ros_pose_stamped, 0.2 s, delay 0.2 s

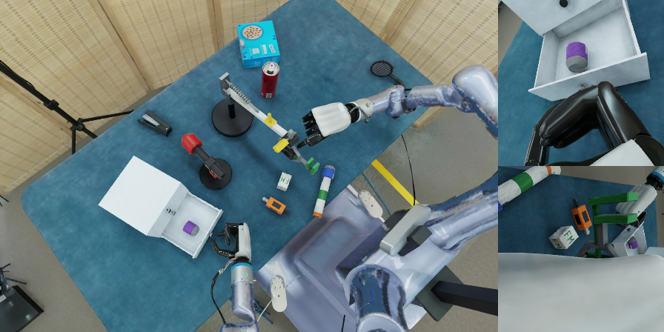R 361 -58 172, -19 68 -71, 14 73 67, 58, tips -27 86 123, -43 131 141, -31 76 72, -48 78 65, -63 79 55. L 339 310 37, 57 57 -59, 29 -82 -50, 21, tips 9 95 111, 30 113 138, 29 79 84, 44 75 72, 59 76 62. Camera 242 261 920, 22 -19 -96, -65 -76 0
right_pose: {position: {x: 0.3615, y: -0.0577, z: 0.1723}, orientation: {x: -0.030, y: -0.923, z: -0.366, w: 0.117}}
right_gripper: {position: 0.0584}
right_thumb: {thumb_x: -0.0273, thumb_y: 0.0864, thumb_z: 0.1234}
right_index: {index_x: -0.0428, index_y: 0.1312, index_z: 0.1411}
right_middle: {middle_x: -0.0305, middle_y: 0.0763, middle_z: 0.0722}
right_ring: {ring_x: -0.0476, ring_y: 0.0781, ring_z: 0.0652}
right_little: {little_x: -0.0627, little_y: 0.0793, little_z: 0.0547}
left_pose: {position: {x: 0.3385, y: 0.3098, z: 0.0368}, orientation: {x: -0.891, y: -0.049, z: -0.339, w: 0.299}}
left_gripper: {position: 0.0213}
left_thumb: {thumb_x: 0.0088, thumb_y: 0.0955, thumb_z: 0.1114}
left_index: {index_x: 0.0303, index_y: 0.1131, index_z: 0.1380}
left_middle: {middle_x: 0.0285, middle_y: 0.0792, middle_z: 0.0838}
left_ring: {ring_x: 0.0437, ring_y: 0.0746, ring_z: 0.0723}
left_little: {little_x: 0.0589, little_y: 0.0764, little_z: 0.0619}

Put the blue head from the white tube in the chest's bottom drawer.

right_pose: {position: {x: 0.3178, y: -0.0531, z: 0.1076}, orientation: {x: 0.082, y: -0.970, z: -0.224, w: -0.036}}
right_gripper: {position: 0.0683}
right_thumb: {thumb_x: -0.0275, thumb_y: 0.0859, thumb_z: 0.1240}
right_index: {index_x: -0.0428, index_y: 0.1322, index_z: 0.1412}
left_pose: {position: {x: 0.3384, y: 0.3098, z: 0.0366}, orientation: {x: -0.891, y: -0.049, z: -0.338, w: 0.299}}
left_gripper: {position: 0.0278}
left_thumb: {thumb_x: 0.0085, thumb_y: 0.0958, thumb_z: 0.1106}
left_index: {index_x: 0.0303, index_y: 0.1129, index_z: 0.1379}
left_middle: {middle_x: 0.0285, middle_y: 0.0792, middle_z: 0.0837}
